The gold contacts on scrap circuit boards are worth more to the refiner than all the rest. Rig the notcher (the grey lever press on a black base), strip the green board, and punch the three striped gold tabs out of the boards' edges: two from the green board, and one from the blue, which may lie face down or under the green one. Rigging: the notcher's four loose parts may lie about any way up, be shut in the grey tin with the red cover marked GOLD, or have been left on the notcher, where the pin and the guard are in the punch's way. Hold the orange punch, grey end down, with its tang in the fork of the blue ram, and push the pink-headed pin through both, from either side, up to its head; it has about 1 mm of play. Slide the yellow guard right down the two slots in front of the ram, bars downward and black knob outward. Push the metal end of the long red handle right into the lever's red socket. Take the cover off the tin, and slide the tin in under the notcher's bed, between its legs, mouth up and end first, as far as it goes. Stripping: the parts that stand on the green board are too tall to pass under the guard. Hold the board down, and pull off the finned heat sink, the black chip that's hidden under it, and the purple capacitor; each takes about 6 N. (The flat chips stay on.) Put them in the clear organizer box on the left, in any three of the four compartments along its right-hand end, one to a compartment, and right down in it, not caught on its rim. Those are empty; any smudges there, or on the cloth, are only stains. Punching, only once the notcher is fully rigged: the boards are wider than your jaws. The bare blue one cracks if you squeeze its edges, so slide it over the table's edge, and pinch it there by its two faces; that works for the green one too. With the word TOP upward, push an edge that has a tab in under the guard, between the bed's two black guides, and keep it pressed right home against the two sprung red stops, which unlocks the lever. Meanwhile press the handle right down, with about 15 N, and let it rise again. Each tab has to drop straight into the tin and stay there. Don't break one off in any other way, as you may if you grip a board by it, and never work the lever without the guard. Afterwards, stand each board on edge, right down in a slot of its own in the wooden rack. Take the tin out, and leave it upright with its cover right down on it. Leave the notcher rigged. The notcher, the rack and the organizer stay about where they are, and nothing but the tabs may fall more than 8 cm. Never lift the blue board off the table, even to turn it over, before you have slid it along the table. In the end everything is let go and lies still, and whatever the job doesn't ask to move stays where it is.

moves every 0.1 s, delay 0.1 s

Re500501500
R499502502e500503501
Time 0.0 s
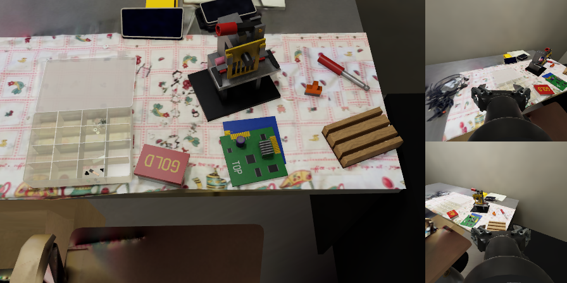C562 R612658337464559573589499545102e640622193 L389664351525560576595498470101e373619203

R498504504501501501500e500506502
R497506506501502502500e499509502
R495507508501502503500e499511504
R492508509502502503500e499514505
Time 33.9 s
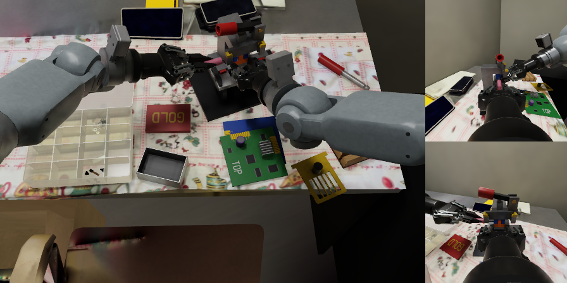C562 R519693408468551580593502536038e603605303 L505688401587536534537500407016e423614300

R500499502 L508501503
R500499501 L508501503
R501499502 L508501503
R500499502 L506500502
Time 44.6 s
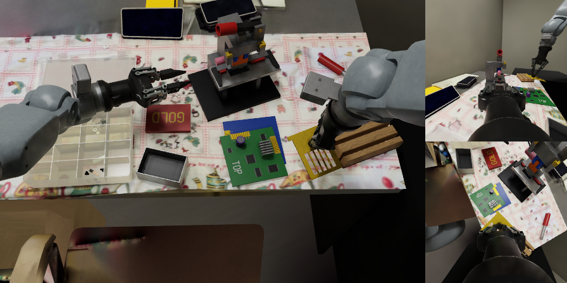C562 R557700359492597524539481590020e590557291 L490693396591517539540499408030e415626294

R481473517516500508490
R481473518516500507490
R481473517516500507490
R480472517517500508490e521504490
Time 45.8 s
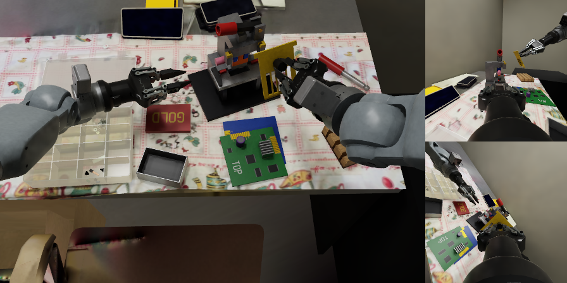C562 R535665385469547583553437556020e605561285 L490693396591517539540499408030e415626294

R482476519516500508490e501521515
R485475521516501507490
R483475520516500507490
R482475520516500507490
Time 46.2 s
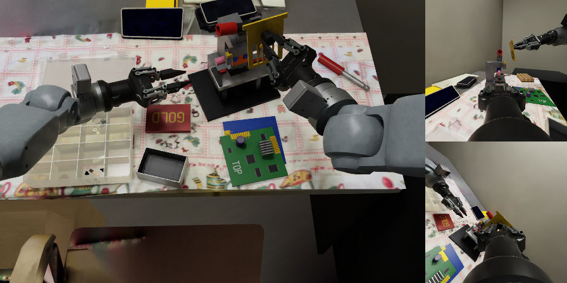C562 R528653393465521591561431539020e604568291 L490693396591517539540499408030e415626294

R486482518514500506490
R487486516512500505490
R494499510506500502490
R497508504e499513506
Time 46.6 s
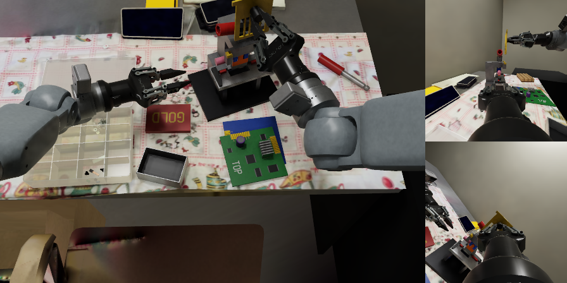C562 R523646399464501593566430526020e599575298 L490693396591517539540499408030e415626294

R500509502e502511504
R501507502
R501506502
R501506501
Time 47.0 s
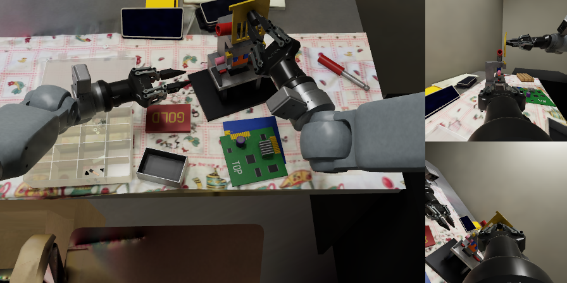C562 R522649399464501593566430526020e599579300 L490693396591517539540499408030e415626294

R500506501
R499506501
R499503501
hold
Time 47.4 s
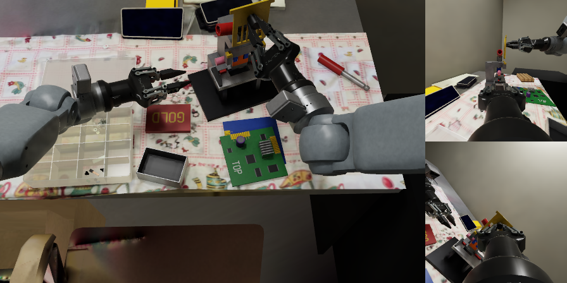C562 R523652399464501593566430526020e599580301 L490693396591517539540499408030e415626294

hold
hold
R498502500501500501490
R497505499
R498505499
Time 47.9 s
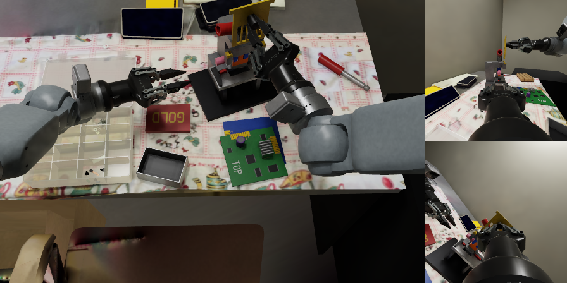C562 R522652399464500593567430525020e598581301 L490693396591517539540499408030e415626294

R498503500
R498504500
R498504499
R499504500
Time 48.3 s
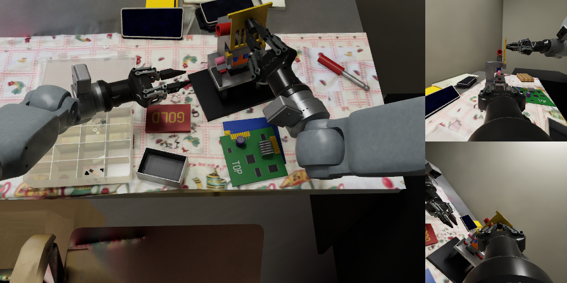C562 R522654399464500593567430525020e597583302 L490693396591517539540499408030e415626294

R499505501
R499506500
R499505500
R499506501
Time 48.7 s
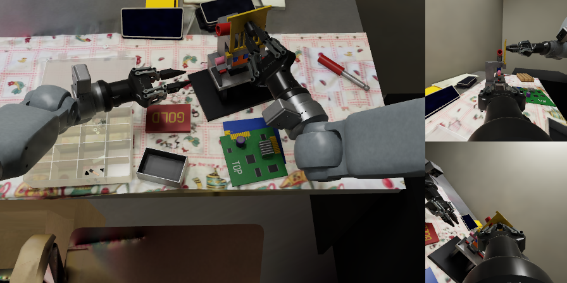C562 R522656399464500593567430525020e597584303 L490693396591517539540499408030e415626294

R499506501
R500506501
R500507501
R500506501
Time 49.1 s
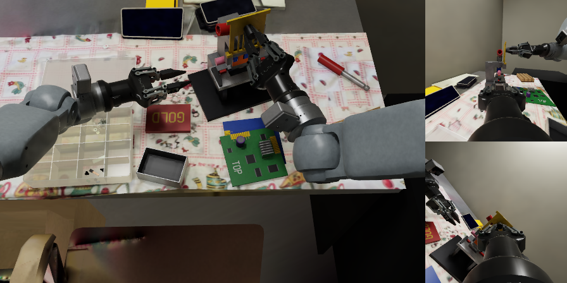C562 R522659399464500593567430525020e596586304 L490693396591517539540499408030e415626294

R499506500
R500507500
R500507500
R500507500
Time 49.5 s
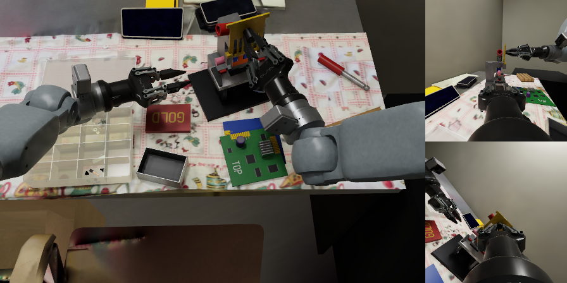C562 R521661399464499593567430525020e595588305 L490693396591517539540499408030e415626294

R500507500
R500507500
R500507501
R500507501
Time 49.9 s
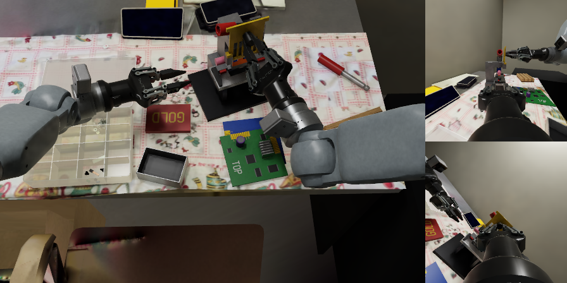C562 R521664399464499593567430525020e595590305 L490693396591517539540499408030e415626294

R500506500
R500506500
R500507500e502509501
R500507500e502509501
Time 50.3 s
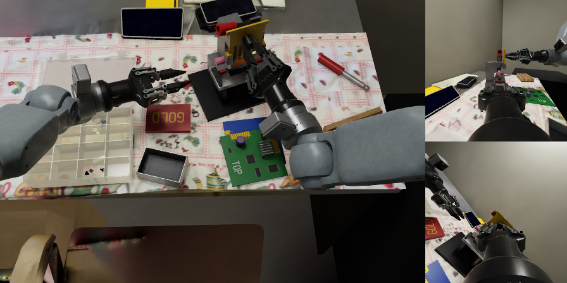C562 R521666399464499593567430525020e594592306 L490693396591517539540499408030e415626294

R500507500
R500507501
R500507501
R499506500
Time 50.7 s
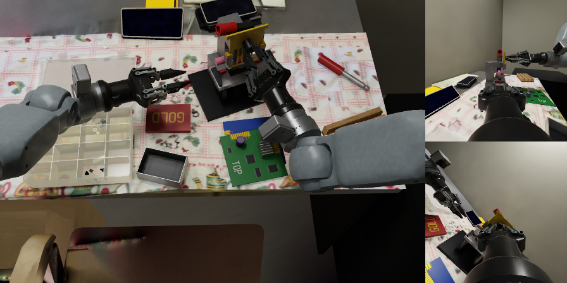C562 R522669399464500593567430525020e594595307 L490693396591517539540499408030e415626294

R499506500
R500506500
R500506500
R500507501
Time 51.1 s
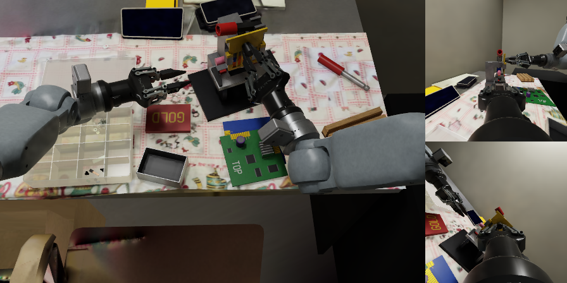C562 R522672399464500593567430525020e594597307 L490693396591517539540499408030e415626294

R499507501
R500507500
R500506500
R500506500
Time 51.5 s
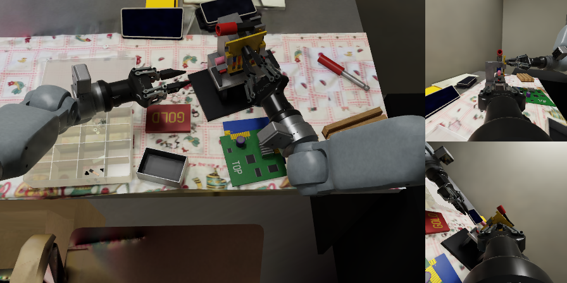C562 R521674399464499593567430525020e593598308 L490693396591517539540499408030e415626294

R500506500
R500507500
R500507501
R500507501
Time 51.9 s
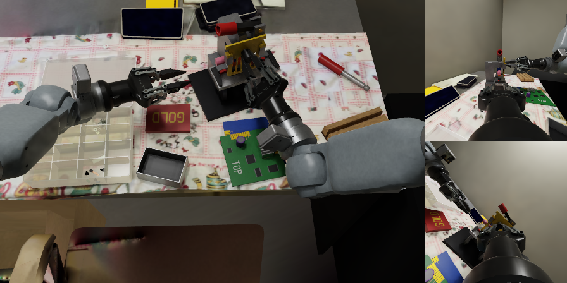C562 R521677399464500593567430525020e592601308 L490693396591517539540499408030e415626294

R500506500
R500506500
R500506500
R500504500
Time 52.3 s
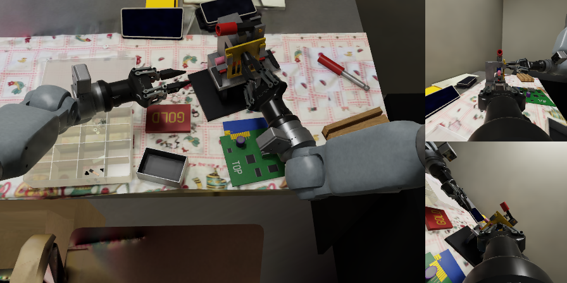C562 R521679399464499593567430525020e591602309 L490693396591517539540499408030e415626294

Re504504499
Re504504499
hold
hold
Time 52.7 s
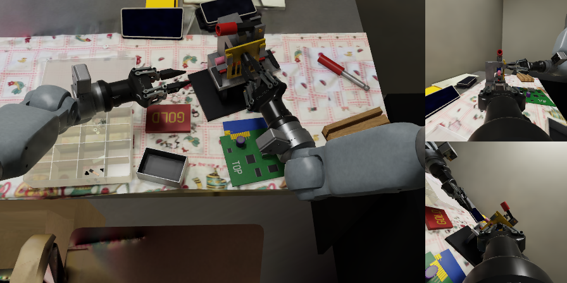C562 R521680399464499593567430525020e592604309 L490693396591517539540499408030e415626294

hold
R500501500500500500515
R500501500500500500515
R500501500500500500513
hold
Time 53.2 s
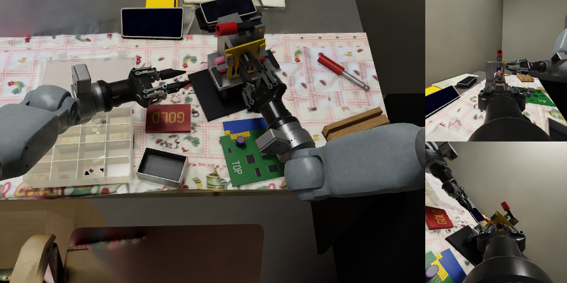C562 R521680399464499593567430525030e592604309 L490693396591517539540499408030e415626294

hold
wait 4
R505500488
R510500476
R521507477494500500518
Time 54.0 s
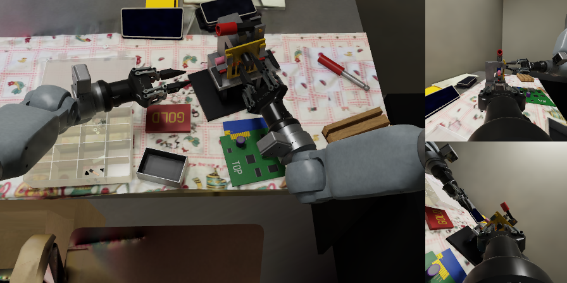C562 R522679396464498593567430524034e594603308 L490693396591517539540499408030e415626294

R528511485490500502518
R532510499488501503512e532489484
R531514508486501503500e529490483
R526507512489502503500
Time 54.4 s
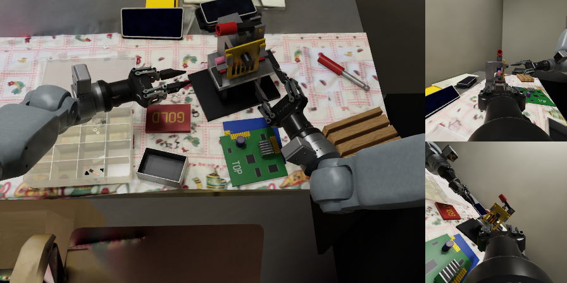C562 R532685392464510593568435533051e603600303 L490693396591517539540499408030e415626294

R526506514489501503500
R529510514487501504500
R530507515490502503500
R527508514490501502500
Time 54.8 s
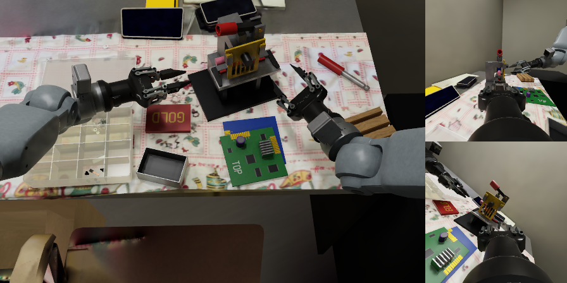C562 R544690397464527589573448545051e611596297 L490693396591517539540499408030e415626294

R530510515487501503500
R530507515490502502500e515499488
R530507515490502502500e513502490
R530512514487501503500
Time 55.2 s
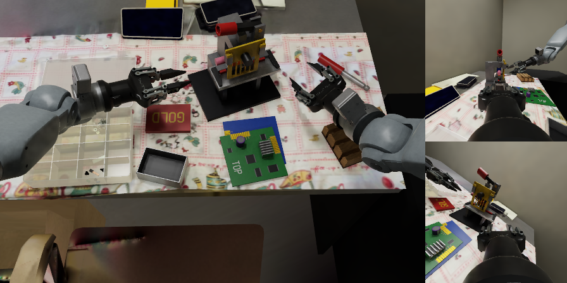C562 R553694401464539585574458551051e616594293 L490693396591517539540499408030e415626294

R529508515489502502500
R529507516490502502500
R530509516488501503500
R531509515489502502500
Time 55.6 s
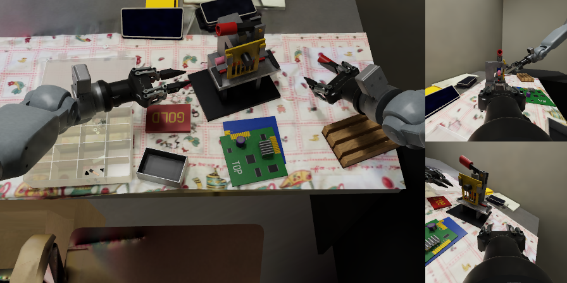C562 R565700406461554575577474559051e618595292 L490693396591517539540499408030e415626294

R531509516489502502500
R528511514488501503500
R528509515490502502500
R517505510495502500500
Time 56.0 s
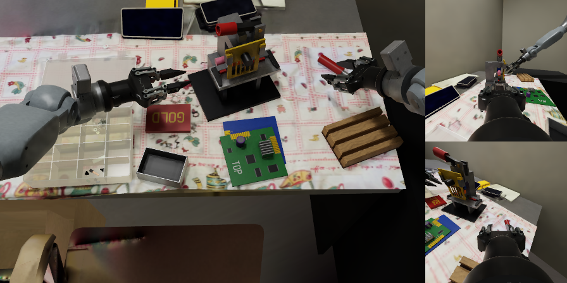C562 R576705411460565564579488561051e616599294 L490693396591517539540499408030e415626294

R512504508496501500500
R511506506494500502500e496512505
R514504508495501501500e496513504
R513503507496501501500
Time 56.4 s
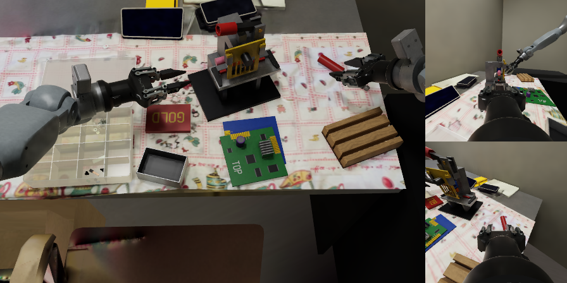C562 R582707413459570559579495561051e614602296 L490693396591517539540499408030e415626294

R507503505497500501500
R507503505497500500500
R506503504
R506502504498501501500
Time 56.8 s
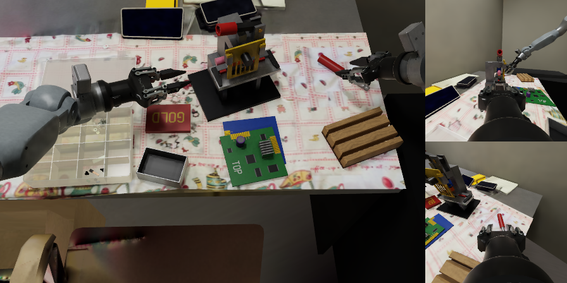C562 R585709415459572556579498561051e612606298 L490693396591517539540499408030e415626294

R506503502497501501500
R504502503
R502500503
hold
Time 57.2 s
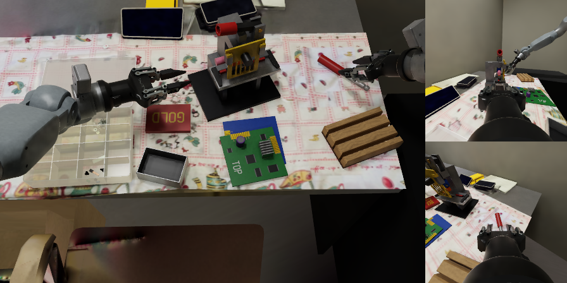C562 R587709416459573554580500560051e611608299 L490693396591517539540499408030e415626294

hold
R498500500
R498500499
hold
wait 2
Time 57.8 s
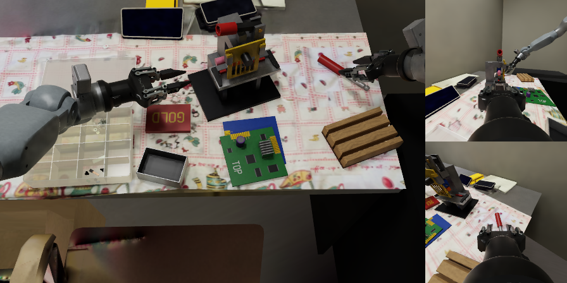C562 R587710416459573554580500560051e610608299 L490693396591517539540499408030e415626294

hold
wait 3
R496506505
R492512510499501500500
R493510507
